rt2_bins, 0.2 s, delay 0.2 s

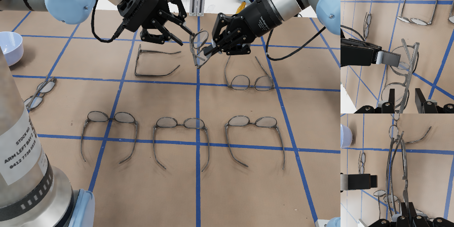R 464 -14 179, -1 74 -67, 9 -67 -74, 4. L 494 52 203, 13 -74 -66, -24 63 -74, 30. Camera -134 47 572, 69 4 -72, 6 -100 1

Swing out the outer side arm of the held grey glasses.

0 128 128 128 128 128 128 255 128 128 128 128 129 128 197
